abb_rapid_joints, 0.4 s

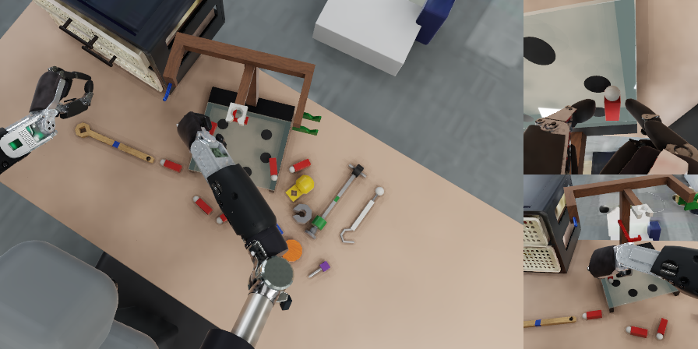R joints -83 -21 62 -57 65 -25 27, 497 -1 42, 50 0 -86, 0 100 0, 30, tips 23 20 161, 9 61 150, -2 34 79, -16 33 80, -26 24 71. L joints -37 48 -29 -88 8 33 27, 494 285 95, 80 -16 -58, 56 54 63, 0, tips -24 39 155, -10 47 144, 2 34 81, 17 32 80, 27 23 72. Camera 226 -231 1097, 21 8 -97, 39 -92 1
T_ROB_R: MoveAbsJ [-82.8,-20.5,62.2,-57.2,65.4,-24.7,27.3], vmax, fine, tool0;
T_ROB_R: g_MoveTo 30.0;
T_ROB_R: Set_thumb [22.9,20.2,160.9];
T_ROB_R: Set_index [9.2,60.5,150.1];
T_ROB_R: Set_middle [-1.9,33.9,79.2];
T_ROB_R: Set_ring [-16.1,33.2,79.7];
T_ROB_R: Set_little [-25.7,24.4,71.3];
T_ROB_L: MoveAbsJ [-36.6,48.0,-28.6,-87.5,7.6,33.3,27.5], vmax, fine, tool0;
T_ROB_L: g_MoveTo 0.0;
T_ROB_L: Set_thumb [-23.9,38.5,155.1];
T_ROB_L: Set_index [-10.0,46.9,143.8];
T_ROB_L: Set_middle [1.5,33.8,80.7];
T_ROB_L: Set_ring [17.0,32.3,80.3];
T_ROB_L: Set_little [26.5,23.4,71.8];

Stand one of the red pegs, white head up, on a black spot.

T_ROB_R: MoveAbsJ [-82.8,-20.0,62.4,-56.1,65.8,-24.8,26.5], vmax, fine, tool0;
T_ROB_R: g_MoveTo 29.1;
T_ROB_L: Set_thumb [-23.9,38.5,155.2];
T_ROB_L: Set_index [-10.0,46.7,143.7];
